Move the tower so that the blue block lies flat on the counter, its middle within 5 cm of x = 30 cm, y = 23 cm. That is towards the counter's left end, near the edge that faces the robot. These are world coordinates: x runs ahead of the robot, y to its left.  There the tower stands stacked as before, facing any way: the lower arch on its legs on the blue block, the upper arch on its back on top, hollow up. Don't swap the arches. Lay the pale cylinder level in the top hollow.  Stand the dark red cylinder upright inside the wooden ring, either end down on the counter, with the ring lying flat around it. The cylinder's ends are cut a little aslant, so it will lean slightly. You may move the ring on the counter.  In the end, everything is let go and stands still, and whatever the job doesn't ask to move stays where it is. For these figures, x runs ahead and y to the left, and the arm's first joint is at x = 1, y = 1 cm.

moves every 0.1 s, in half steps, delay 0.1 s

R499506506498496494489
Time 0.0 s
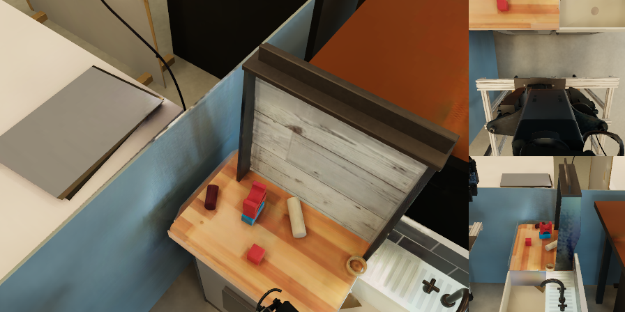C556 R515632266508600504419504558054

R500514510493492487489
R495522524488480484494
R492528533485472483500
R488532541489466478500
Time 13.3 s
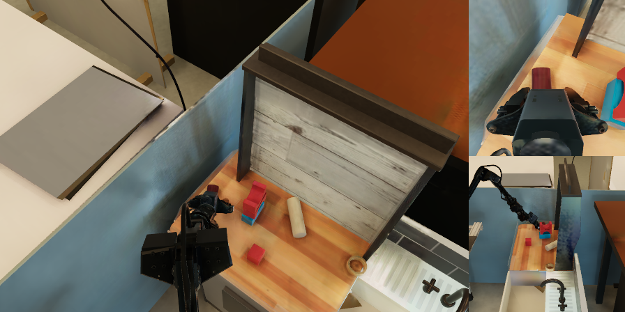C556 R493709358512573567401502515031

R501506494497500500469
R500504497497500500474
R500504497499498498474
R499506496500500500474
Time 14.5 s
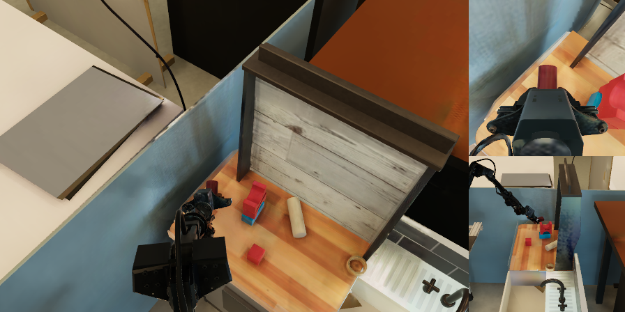C556 R492696355513571569403525493027

R546440479505486469490
R540442476502484469490
R537448476501486467490
R535450477501486467490
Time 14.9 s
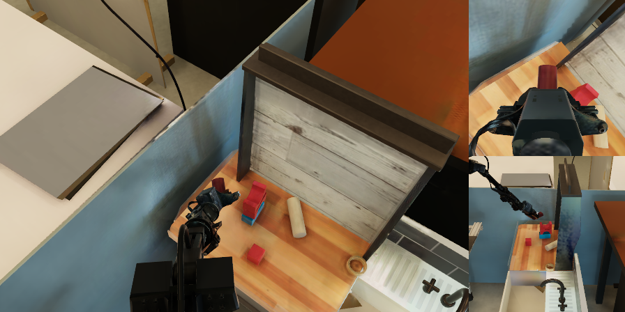C556 R498685351518567572413546480027

R540456476497486465490
R544460476495488466490
R549466472494490467490
R552472470491490467490
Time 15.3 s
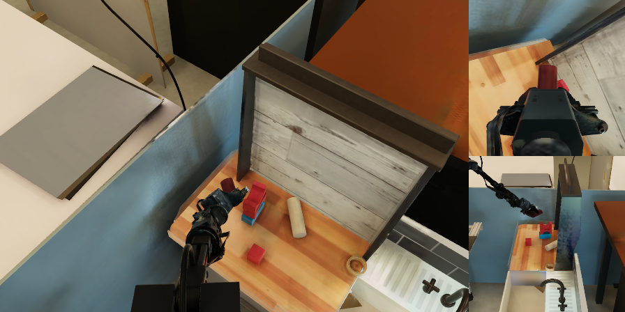C556 R503678346525565572431564466027

R561478468488494467490
R564482469487496465490
R569488465484496467490
R570494464482496468490
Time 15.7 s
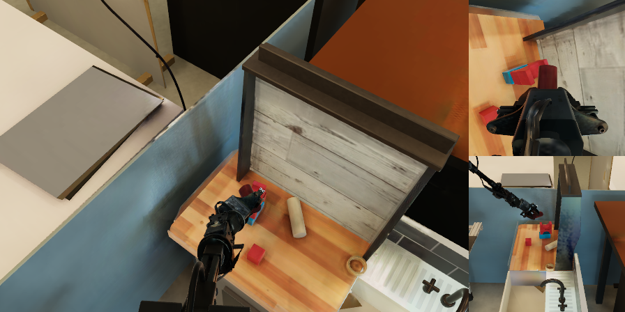C556 R515674340536565567454575452027

R570496464481498470490
R571498466478498469490
R571490471479498471490
R576486475479498471490
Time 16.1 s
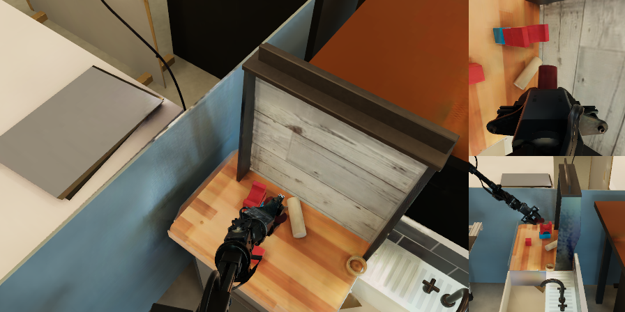C556 R525674335545566560472574439027

R576496472476500473490
R577506467472502476490
R551506478482504486490
R551508478481502487490
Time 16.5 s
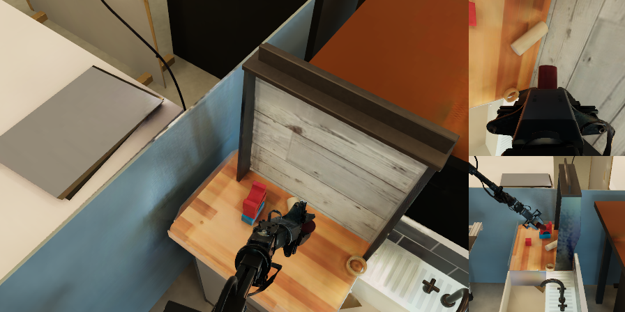C556 R536674331554567551484568428027

R560514474470496482490
R569518472465496483490
R568522471465496486490
R561526475466494487490
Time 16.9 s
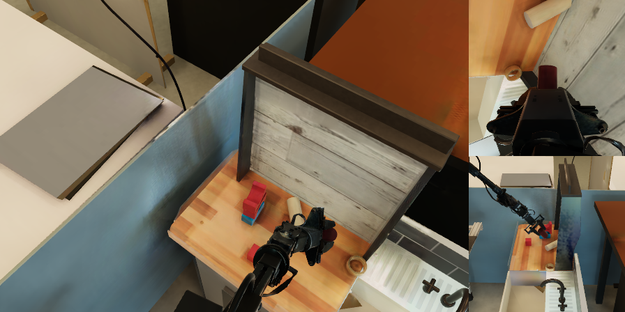C556 R546677327559570540499551414027

R556532479465492489490
R553536481466492490490
R552540483465490493490
R550544484465490496490
